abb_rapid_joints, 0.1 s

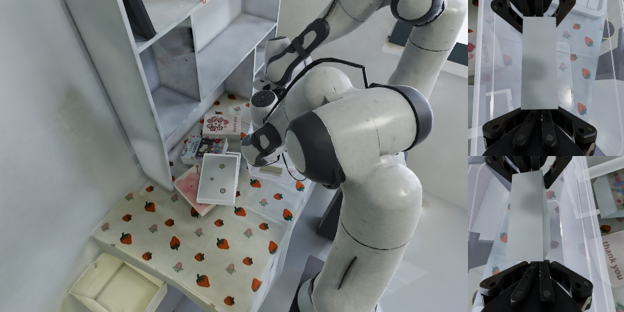R joints 4 4 -2 -147 25 138 -117, 389 -233 90, -18 29 -94, 98 18 -13, 0. L joints -16 13 -29 -139 -15 157 48, 353 -91 98, -5 -25 -97, -98 -18 10, 0. Camera 153 578 989, 28 -53 -80, -89 -46 0
T_ROB_R: MoveAbsJ [4.0,4.4,-1.5,-146.9,25.0,138.3,-117.1], vmax, fine, tool0;
T_ROB_R: g_MoveTo 0.3;
T_ROB_L: MoveAbsJ [-16.0,13.0,-29.2,-139.2,-14.8,157.3,48.4], vmax, fine, tool0;
T_ROB_L: g_MoveTo 0.0;

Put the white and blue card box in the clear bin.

T_ROB_R: MoveAbsJ [5.1,-1.4,-0.1,-153.8,32.1,145.1,-122.9], vmax, fine, tool0;
T_ROB_R: g_MoveTo 0.0;
T_ROB_L: MoveAbsJ [-20.4,12.9,-26.8,-139.5,-9.4,162.5,41.9], vmax, fine, tool0;
